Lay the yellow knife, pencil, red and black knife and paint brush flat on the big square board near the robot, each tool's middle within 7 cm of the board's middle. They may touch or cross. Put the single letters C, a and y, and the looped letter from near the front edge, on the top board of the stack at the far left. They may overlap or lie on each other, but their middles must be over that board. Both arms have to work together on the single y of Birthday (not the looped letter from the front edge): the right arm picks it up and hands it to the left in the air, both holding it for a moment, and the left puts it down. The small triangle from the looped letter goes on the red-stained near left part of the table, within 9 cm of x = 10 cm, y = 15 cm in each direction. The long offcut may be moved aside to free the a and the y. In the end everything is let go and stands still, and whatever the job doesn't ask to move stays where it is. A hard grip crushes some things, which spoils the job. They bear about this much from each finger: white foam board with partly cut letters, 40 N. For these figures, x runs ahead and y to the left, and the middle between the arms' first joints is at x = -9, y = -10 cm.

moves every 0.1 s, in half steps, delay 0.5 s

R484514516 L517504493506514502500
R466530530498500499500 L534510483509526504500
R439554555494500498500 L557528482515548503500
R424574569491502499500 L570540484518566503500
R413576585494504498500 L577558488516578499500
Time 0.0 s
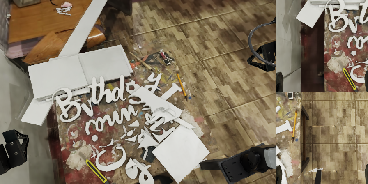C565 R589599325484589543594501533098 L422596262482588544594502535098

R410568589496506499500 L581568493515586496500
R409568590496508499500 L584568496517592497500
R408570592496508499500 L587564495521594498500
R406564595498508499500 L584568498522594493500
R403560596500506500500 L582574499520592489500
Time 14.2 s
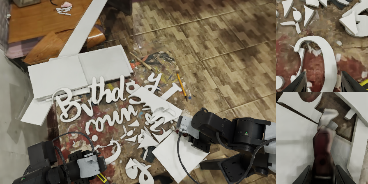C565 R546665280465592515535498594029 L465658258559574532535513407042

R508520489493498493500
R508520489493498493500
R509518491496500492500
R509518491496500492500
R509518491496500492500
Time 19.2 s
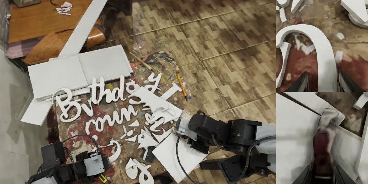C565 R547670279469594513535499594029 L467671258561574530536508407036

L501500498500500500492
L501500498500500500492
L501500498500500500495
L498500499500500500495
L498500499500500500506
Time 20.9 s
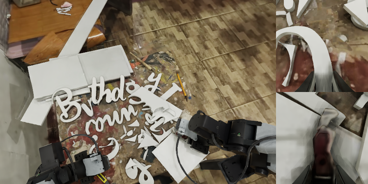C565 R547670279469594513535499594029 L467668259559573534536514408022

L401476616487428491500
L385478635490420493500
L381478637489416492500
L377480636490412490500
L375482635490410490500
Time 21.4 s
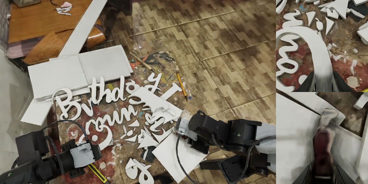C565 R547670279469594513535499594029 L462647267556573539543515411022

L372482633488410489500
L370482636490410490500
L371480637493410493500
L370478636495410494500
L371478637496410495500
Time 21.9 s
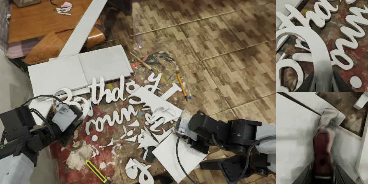C565 R547670279469594513535499594029 L443645294537572559578510439022

L371476637497410498500
L381486619497408498500
L391490606498408499500
L411520577502432501500
L428546557504456505500
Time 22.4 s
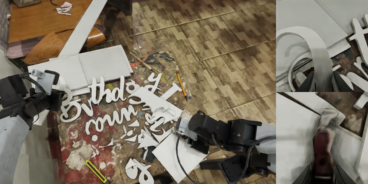C565 R547670279469594513535499594029 L420645321508575566599502485022

L453568521499474504500
L472572502495484504500
L481554496497488505500
L486552492495490504500
L486544492495492504500
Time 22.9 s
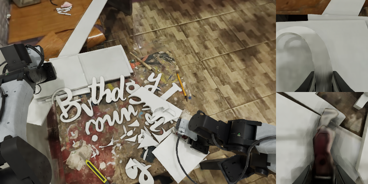C565 R547670279469594513535499594029 L404649343482578560595498530022

L487534491493492503500
L487522494495494504500
L486516495497494505500
L486516495497494505500
L487516494495494504500
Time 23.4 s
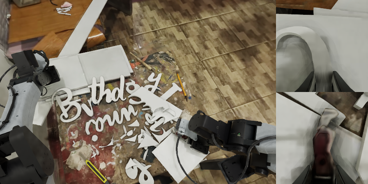C565 R547670279469594513535499594029 L401659346479577560593498536022

L487516494495494504500
L487516494495494504500
L487516494495494504500
L487516494495494504500
L487516494495494504500
L487516494495494504500
L489514495497494505500
L491508496498496503500
L494502498
L496502499
L496502499
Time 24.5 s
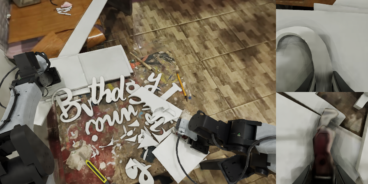C565 R547670279469594513535499594029 L401661345478578559593499536022

hold
L496502499
hold
hold
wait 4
R500500500500500500514 L500500500500498500514
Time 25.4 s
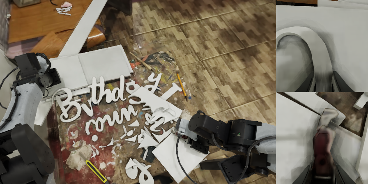C565 R547670279469594513535499594029 L400662345476579557593500538022

R500498500500498500508 L498500499500498500511
L500500500500500500506
hold
hold
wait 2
R493486503503500507500 L499454504508500503500
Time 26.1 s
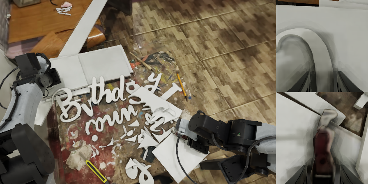C565 R547670279469594513535499594038 L400662345476578557592501538033

R488474506506500512500 L497408508515500506500
R466432513509500521500 L493362517523500509500
R448398522510500527500 L489318529531500512500
R456366528509500521500 L511318498523500509500
R472348529507500515500 L536334467513502506500
R495394553498518499500 L566372434499522509500
R503442583489538488500 L585420418489544512500
R502480619484556484500 L609458408482560515500
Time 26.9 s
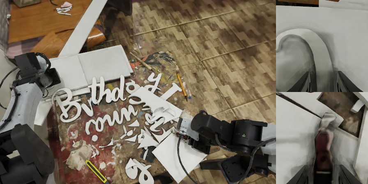C565 R546666279465593514535499594037 L399661345476578557592501538033

R494492643485566487500 L622472403484566516500
R489486658487572494500 L630466399487568515500
R488482663491576496500 L631458401490570515500
R491484665492578494500 L629456400491570516500
R494488665490580493500 L626462401491568516500
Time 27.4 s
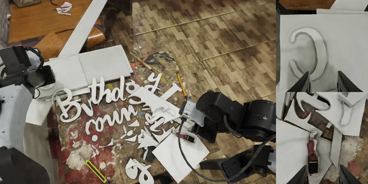C565 R545647288470594515545501589037 L406644334478579557595505530033

R496492651491582491500 L627468396490568515500
R499498636493584490500 L624472397489568512500
R504522616497564493500 L622472397490566510500
R507546605504542498500 L620476396490566510500
R519564563502524497500 L621476394490566510500
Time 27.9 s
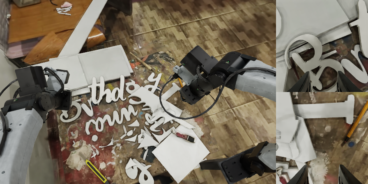C565 R544647317486598512580504560037 L430645311494587548599513489033

R522568531500514493500 L619478393490564510500
R520544509500508493500 L614480394491562509500
R520532502497508493500 L609482394490560510500
R515520506499506494500 L601476409493562510500
R514516508499506494500 L594470426496564509500
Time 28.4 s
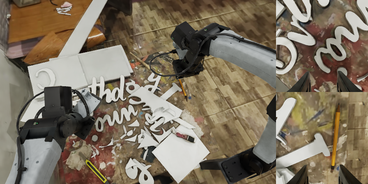C565 R543653340495600508597503525037 L454645289505594534584514448033

R514516508499506494500 L572508433497544505500
R513516509499506494500 L561544435499524502500
R513516509501506496500 L536564449496508502500
R513514509501506496500 L515566464492500504500
R514514508501506496500 L506534487496496502500
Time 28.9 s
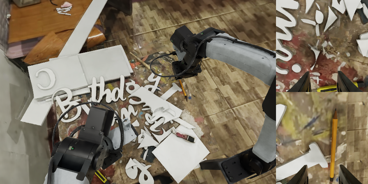C565 R544658341496600508597502524037 L478644268511598518554510416033

R514514508501506496500 L501516491
R514514508501506496500 L503498495
R513512509501506496500 L505496496
R513512509501506496500 L505494496
R514512508499506494500 L505494496
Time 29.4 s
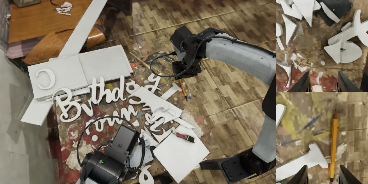C565 R544658341496600508597502524037 L488655258510599512540507408033

R513512506499506494500 L505494496
R513512506501506496500 L503496495
R511508508501506496500 L503496495
R513508506501506496500 L503496495
R510508507501506496500 L504494498
R510508507500504497500 L504494498
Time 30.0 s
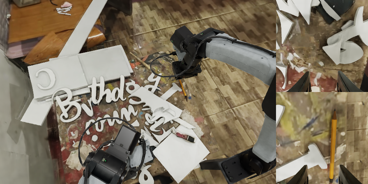C565 R544659341496600508597502523037 L487656257509599511541506409033

R510508507 L504494498
R510508507 L504494498
R510508507 L504494498
R510508507 L502494497
R508508506 L501494498
R505504503 L501494498
L501494498
L501494498
L501494498
L501494498
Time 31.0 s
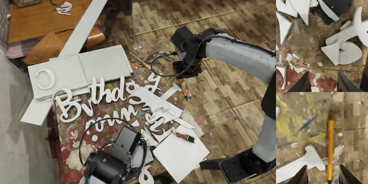C565 R545659342497600508598501522037 L488656257509599510541506409033

L500496500
hold
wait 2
R505516506500500500495 L510516500497500500518
R511532512500500500495 L520532502496498502518
R515544510498498499494 L523544502496496502509
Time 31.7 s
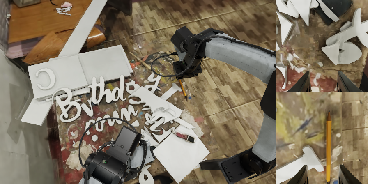C565 R546660342498600508598500521037 L488656257509599511541506409033

R519552501 L517554497492494504500
R512548496497496498500 L505552496494494505500
R507542493497494498500 L501548498495496504500
R506538492497494498500 L497544498495498504500
R506536492497494498500 L497542498495498504500
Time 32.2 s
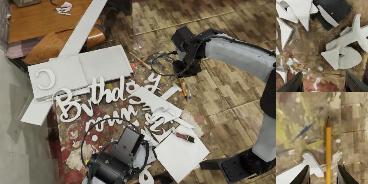C565 R546662344497600509598501520032 L490657258510599512540507409050

R506528492 L495532497497498505500
R506518492 L495522497497498505500
R505510493 L497514498
R503506495 L497512500
R503506495 L497512500
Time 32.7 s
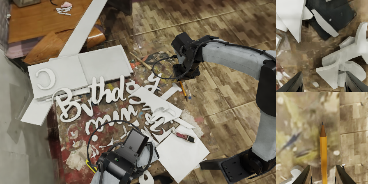C565 R547670345498600509598501520029 L493665258510599511542506409050

R503506495 L497512500
R503506495 L497512500
R503506495 L497512500
R502504497 L498510499
R502504497 L498504499
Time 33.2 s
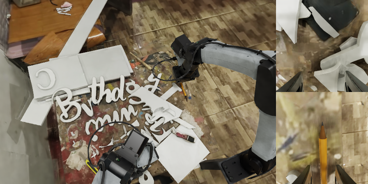C565 R548672345498600508598500520029 L492667257510599511542506410050

R502504497
R502504497
R502504497
R501502498
hold
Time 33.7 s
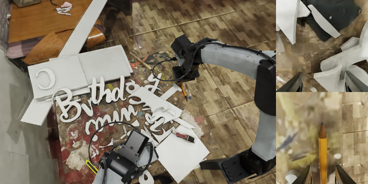C565 R548672344498600508598500521029 L492668257509599510542505410050

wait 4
R501502498500500500495 L500502500500500500495
R501502498500500500495 L500502500500500500495
R501500498500500500492 L500500500500500500492
R500500500500500500492 L500500503500500500492
R500498500502500501492 L500500503500500500492
R500498500502500501492 L502500501500500500492
R500498500500500500494 L500498503500500500492
R503498500501500498495 L500498503500500500492
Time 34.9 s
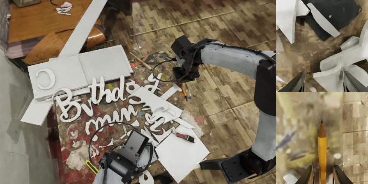C565 R548673344499600508598500522023 L492669257508599510542505410045

R501498498501500498495 L500498503500500500492
R501498498501500498495 L500498503500500500492
R501498498501500498495 L500498503500500500495
R501498498501502498495 L500498503500500500495
R501498498501502498495 L502498504501500498506
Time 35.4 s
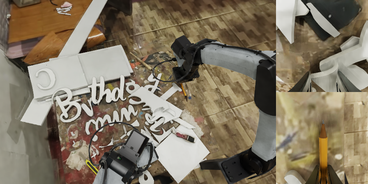C565 R548673344498600508598500522009 L492669257508599509542505410030

R501498498500502500506 L502498504
L502498504
R498474506506500502500 L504484508507500497500
R495448511513500506500 L506470512512500494500
R484416526519502511500 L519432533520500489500
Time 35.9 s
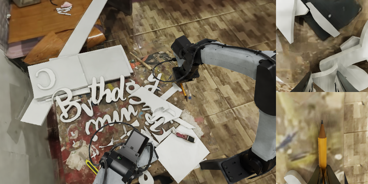C565 R548673344498600508598500522007 L492669257508599509542505410028

R473382542526502516500 L532396552526502484500
R477344533522502513500 L517362542525502486500
R479316522521502512500 L497342522520502489500
R489344470511486508500 L442388478503478500500
R490384427507472505500 L398438457490454503500
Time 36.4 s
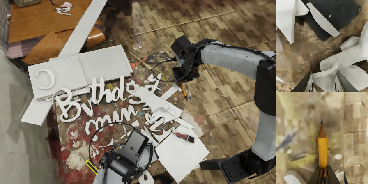C565 R548672344498600508598500522007 L492668257508599510542505410028

R484430388503448502500 L367478450487436505500
R469462363503428502500 L359492454492430504500
R463478351503418502500 L357502450492428504500
R460478349505414506500 L357504450491428506500
R461478347505412506500 L381540457489442505500
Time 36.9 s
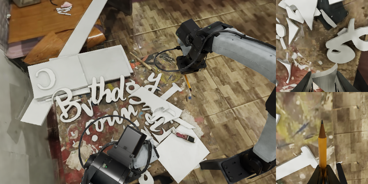C565 R548652343497599511597501524007 L488648256509599512547507412028

R460478345504412508500 L404574462487460505500
R460480345503414510500 L445596474489482502500
R461482343501414508500 L474598484493496500500
R464482343500416510500 L492578487
R465484341499416509500 L498558486
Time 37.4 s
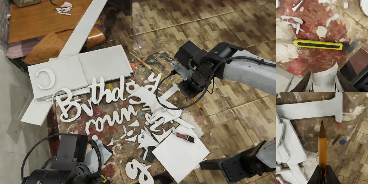C565 R545649312496600508573498568007 L455648245500600504587502451028

R470486352499418509500 L497542490
R473488361497418508500 L496536495
R479522380498436503500 L497524493
R482556394496452499500 L497512493
R494580432495474497500 L498504496
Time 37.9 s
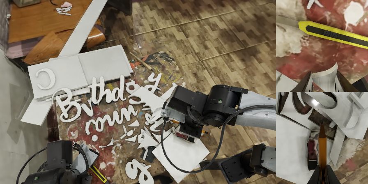C565 R539648283493600505529497596007 L449665242499600499591501458028

R504590463495488494500 L497504498
R507568483495494497500 L497504498
R504548483496496499500 L497504498
R502532484494496501500 L498504496
R502528484496496499500 L498504496
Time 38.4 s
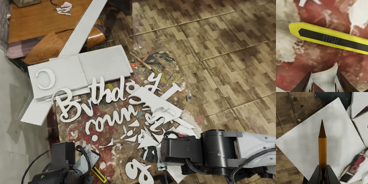C565 R533654259490599502484497599007 L449670242499600498591500458028

R500516483496496499500 L498502496
R500506483494496501500
R497498483496496502500
R497498483496496502500
R497496483496496502500
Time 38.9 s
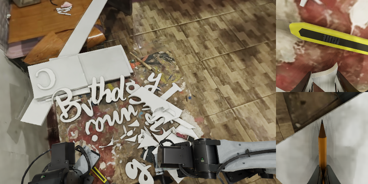C565 R534668258492600501481497598007 L449670242499600499591500458028

R497496483496496502500
R497496483496496502500
R497496483496496502500
R497496483496496502500
R498496486
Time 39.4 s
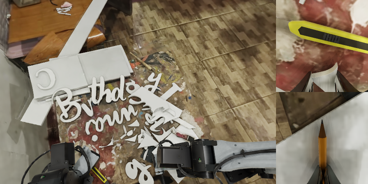C565 R534670258493600501481497598007 L449671241499600498591500458028

R497496490
R497496493
R498496496
R500498497
R498496499
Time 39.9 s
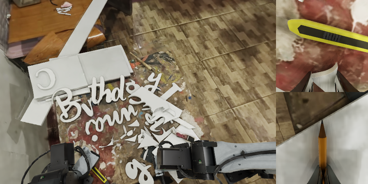C565 R534670257493600501480498598007 L448671241499600498591500458028

hold
hold
hold
hold
hold
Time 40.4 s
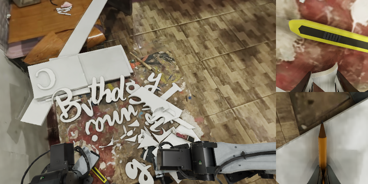C565 R534670256493600499480499598007 L448671241499600499591500458028

hold
hold
hold
hold
R500498500499500502514 L500500500499500502514
R500498500500500500508 L500500500500500500511
L500500500500500500505
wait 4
R494486501500500507500 L500492507506500502500
R489472502501500513500 L498484513512500504500
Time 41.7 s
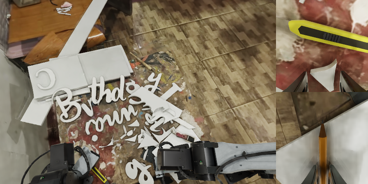C565 R534670256492600499480499598015 L449670241499600499591500458039

R466436500501500520500 L493448537521500505500
R447412502500500524500 L490416556527500507500
R451380514501500520500 L502376546519500504500
R463356528501500516500 L516346529513500502500
R472398574503514510500 L548388497512480496500
R469450620504530505500 L573436483519462491500
R467488651504538505500 L598470483528440485500
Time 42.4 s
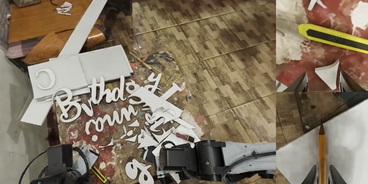C565 R533665256488599499480498598015 L448667244498600506591504458039

R459502659504538508500 L611484492535422481500
R449498662507536515500 L614504495533408481500
R445492664507534517500 L606512502532396486500
R445492664507534517500 L614500512538388485500
R448494664506534516500 L627484521550384481500
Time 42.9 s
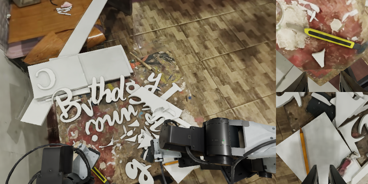C565 R529646268483598501491497600015 L457647244499599516592507463039

R448496664505536518500 L622480525560380481500
R449498665505538518500 L622470532574378479500
R449498665505538518500 L618488534572396475500
R451498666503542520500 L611514530563416476500
R452500669503544520500 L564536521546442483500
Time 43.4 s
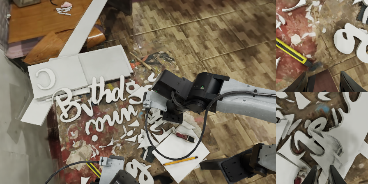C565 R520646301476596511519494598015 L481647241499594533600502496039

R454500669503544520500 L518538515531464490500
R458504664502550521500 L504518512522482493500
R463510660501554523500 L493510507515492503500
R475502639504544522500 L494502505511496505500
R486494620508530520500 L498500506511500505500
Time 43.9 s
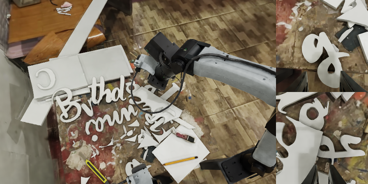C565 R510645333469593522543493590015 L502653242479584551589496545039

R504558574499518504500 L498500503508500506500
R514630539489512492500 L498500503507502507500
R516632516485508490500 L499500504507502507500
R518610505484508488500 L499500504507502507500
R517560507490506493500 L499500504507502507500
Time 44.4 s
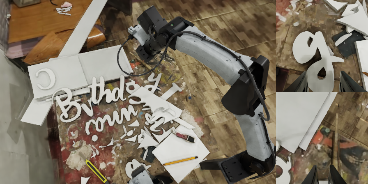C565 R501644363463587534565498576015 L503657244477581555582486555039

R512526514497506498500 L499500504507502507500
R512522514498506499500 L499500504507502507500
R512522514498506499500 L499500504507502507500
R512522514498506499500 L500498503507502505500
R512522514497506498500 L500498503505502503500
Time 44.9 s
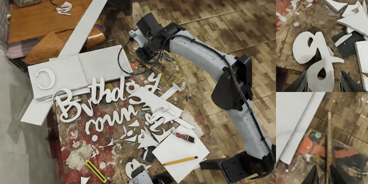C565 R501657368466588533568499573015 L503657244477581555582486555039

R514522512497506498500
R512522514498506499500
R511520515498506499500
R512522514498506499500
R512522514498506499500
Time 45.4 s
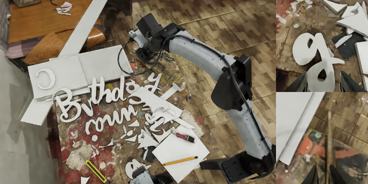C565 R501657368466588533568499573015 L503657244476579556583487554039

R512522514498506499500
R512522514497506498500
R514522512497506498500
R512520514498506499500
R511520515498506499500
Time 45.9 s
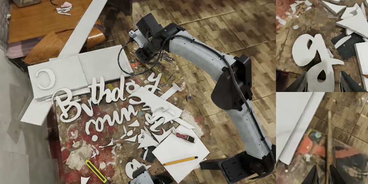C565 R501657368466588533568499573015 L503657244475578557583487554039

R512520514498506499500
R512520514498506499500
R512520514498506499500
R512520514498506499500
R512520514498506499500
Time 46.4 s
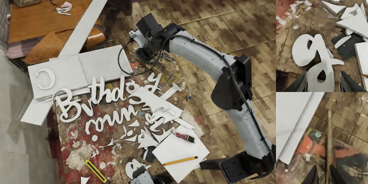C565 R501657368466588533568499573015 L503657244475578557583487554039

R512522511497506498500
R510522507497504498500
R505520503
R502518501
R502516501
R504536505498502499518 L506516495500500500536
R505556511498502499518 L511532491500500503536
R509570509495500497509 L512542489500500503518
